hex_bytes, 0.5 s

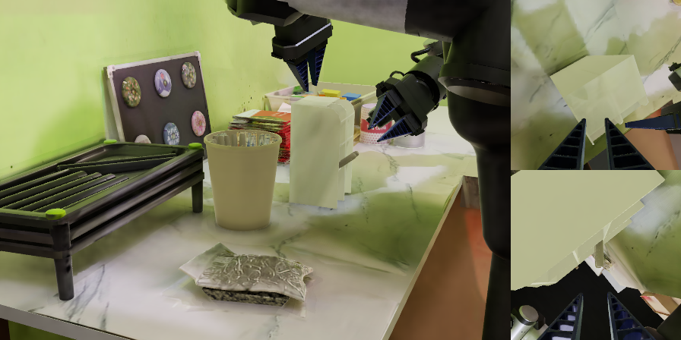R 226 253 1134, -68 40 -61, 60 78 -16, 27. L 96 159 1110, 13 90 42, 69 -38 61, 21. Camera 383, 0 28 96, 100 -1 0

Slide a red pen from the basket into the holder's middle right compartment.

7A67CE6DE8008027F8BB97B352C6FB91A642C21C9F
